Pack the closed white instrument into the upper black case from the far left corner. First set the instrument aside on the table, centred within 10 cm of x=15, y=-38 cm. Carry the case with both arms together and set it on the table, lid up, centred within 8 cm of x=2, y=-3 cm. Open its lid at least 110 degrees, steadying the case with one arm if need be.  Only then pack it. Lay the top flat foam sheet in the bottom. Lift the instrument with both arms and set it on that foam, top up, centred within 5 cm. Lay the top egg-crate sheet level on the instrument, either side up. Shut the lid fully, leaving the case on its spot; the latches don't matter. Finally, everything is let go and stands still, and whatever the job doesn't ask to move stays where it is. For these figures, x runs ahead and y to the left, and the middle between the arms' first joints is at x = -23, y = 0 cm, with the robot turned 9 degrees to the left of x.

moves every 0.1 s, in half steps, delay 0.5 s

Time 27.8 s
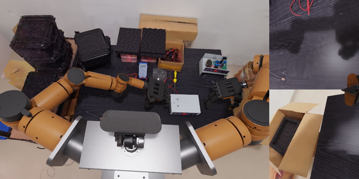C565 R651766345533585458569449449114e654666361 L531769350468594487581534548114e417694360

L485496571512490511500e512452511
L477488612520484514500e515430514
L466472647522476518500e517416511
L455450683528468516500e516404508
L442424713531462514500e512398504
L432394714529456510500e507398499
L423368719531456505500e503402495
L419354697530458499500e497412492
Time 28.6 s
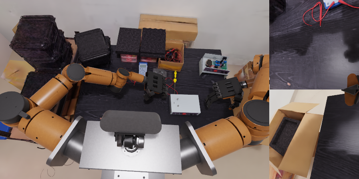C565 R651766345533585458569449449114e654666361 L527768369460591493572536559114e419683362

L424358659524460497500e493426492
L437384616516470495500e493444492
L461428568511482496500e496468496
L485472526504494500500e497488501
L498496504
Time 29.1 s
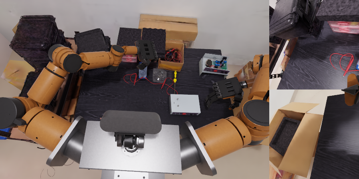C565 R651766345533585458569449449114e654666361 L509742424453588500540521589114e422658362

hold
hold
hold
Le492502507
Le489502508
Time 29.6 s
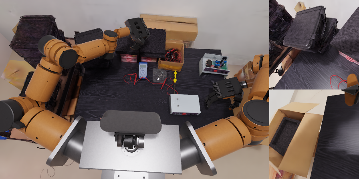C565 R651766345533585458569449449114e654666361 L498722445455589502523510597114e421647360

L466494528495486493500e483494512
L379476589484450478500e451478531
L279464641473410460500e407464552
L205472649467390450500e383460551
L311486586480434472500e429480529
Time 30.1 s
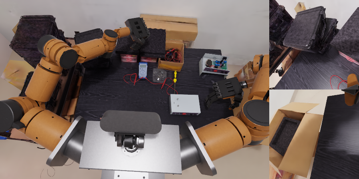C565 R651766345533585458569449449114e654666361 L498722445455589502523510597114e420646361

L328502552479436467500e425490525
L284516546472416454500e403488527
L334518526480438465500e429490516
L436504512495478488500e470496505
L489496508
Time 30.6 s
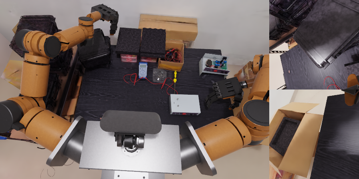C565 R651766345533585458569448449114e654666361 L452717471492594466468530590114e402640369

L500494504
L500496504
L499496506
L499496506
L500498504
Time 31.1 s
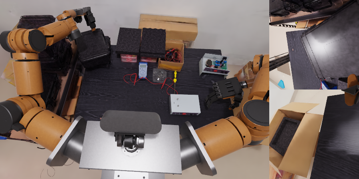C565 R651766345533585458569448449114e654666361 L418720477532584457444554563114e387638373

hold
hold
hold
hold
hold
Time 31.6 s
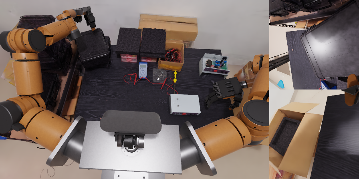C565 R651766345533585458569448449114e654666361 L418720478532585457443553563114e387638373

L490506497499492502500
L479512492496484504500
L478510491495482506500
L488506496497490501500
L488508496499492502500
L480512495496484503500
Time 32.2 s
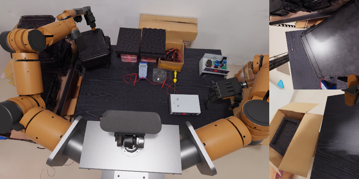C565 R651766345533585458569448449114e654666361 L418720478533584458442553562114e387638373

L477512493496482504500
L481512493496486503500
L486516493496490503500
L489522495496490503500
L491524495498492504500
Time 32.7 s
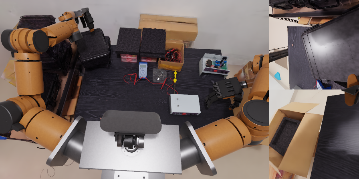C565 R651766345533585458569448449114e654666361 L413723477536584460433554552114e391637373

L491524495499492502500
L494526495
L499528493
L501528494
L502522496
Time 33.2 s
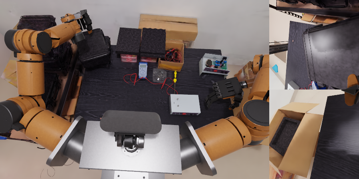C565 R651766345533585458569448449114e654666361 L408727475539584461426553541114e394639373

L504514488
L506510479
L505504485
L508500484
L512500477500498500500
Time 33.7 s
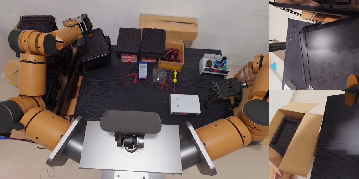C565 R651766345533585458569448449114e654666361 L408734474540584462425553539114e398642372

L513498475499496502500
L513498478499494502500
L515500479500494500500
L513500478500496500500
L512498481500496500500
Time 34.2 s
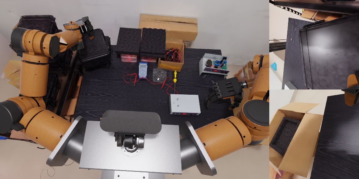C565 R651766345533585458569448449114e654666361 L409736469540584462425553539114e404640370

L510498485
L510500485500496500500
L509500487
L511500488500496500500
L508500488
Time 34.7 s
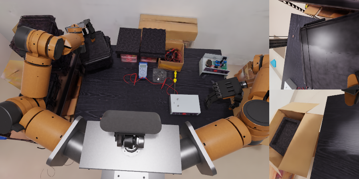C565 R651766345533585458569448449114e654666361 L413736463541584464423553535114e411638365

L509500491500498500500
L505498494
L505498494500498500500
L505500494
L506500492500498500500
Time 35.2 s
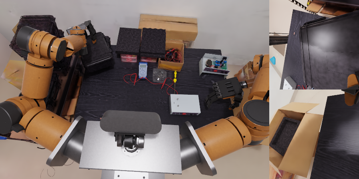C565 R651766345533585458569448449114e654666361 L415736459543584466421553532114e414637362

L505500494
L505500494500498500500
L503500495
L504500496
L504500496500498500500
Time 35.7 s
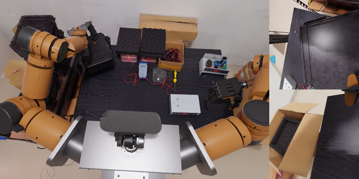C565 R651766345533585458569448449114e654666361 L416736457543584467421553530114e416636361

L504500496
L504500496
L502498496
L502498496500498500500
L504500496
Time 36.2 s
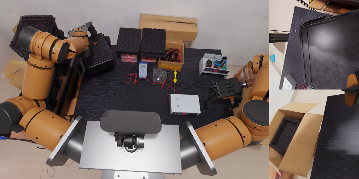C565 R651766345533585458569448449114e654666361 L417736456544584467420553529114e417636360

L504500496
L504500497
L504500497500498500500
L503498499500496500500
L503496499500496500500
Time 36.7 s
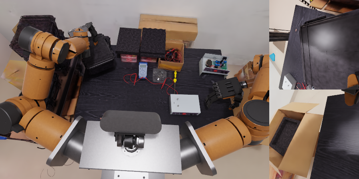C565 R651766345533585458569448449114e654666361 L418736455544584468420553528114e418635359

L503498499
hold
hold
hold
R482504509504498502500e491500504
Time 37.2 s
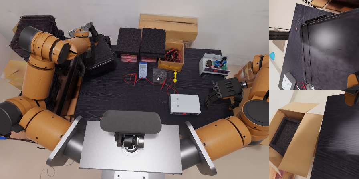C565 R651766345533585458569448449114e654666361 L419735454545584469419553526114e418635358

R432510533515490510500e466494514
R370512558529480519500e435484523
R320504568536474522500e408474527
R295490560539472524500e393462522
R293476541539472524500e388456513
R315470521535474520500e395456503
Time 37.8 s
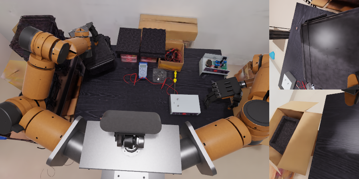C565 R648767347532587462571451449114e651665362 L419735454545584469419553526114e418635358

R357470504527478514500e417462496
R414478497516486508500e449474494
R468490497505494503500e481490497
R494498499
hold
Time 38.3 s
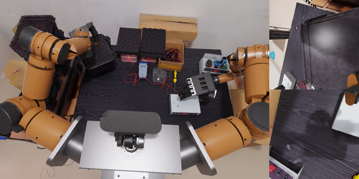C565 R600766361517599501589485457114e629658367 L419735454545584469419553526114e418635358

hold
hold
R491504509504500502500e497502501
R464512531514500503500e488504501
R430518559527502505500e475504501
